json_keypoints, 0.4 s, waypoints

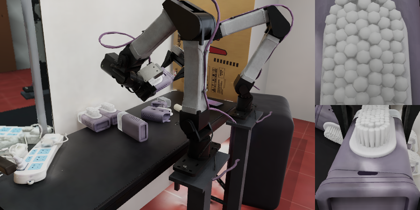R 260 -25 216, 38 71 -60, 87 -6 49, 69. L 305 64 169, 13 -90 -42, -81 15 -56, 72. Camera -272 868 447, 52 -79 -34, -83 -55 0
{"right": {"points": [214.2, -109.7, 287.3, 221.6, -22.3, 194.1, 299.1, -27.9, 237.5]}, "left": {"points": [290.1, 171.5, 220.0, 268.1, 70.7, 143.6, 342.6, 56.9, 195.4]}}

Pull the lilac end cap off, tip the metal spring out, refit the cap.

{"right": {"points": [215.0, -121.7, 258.9, 232.6, -15.1, 195.5, 291.3, -25.3, 235.3]}, "left": {"points": [290.3, 170.8, 220.5, 275.9, 67.9, 150.6, 334.2, 57.2, 191.1]}}
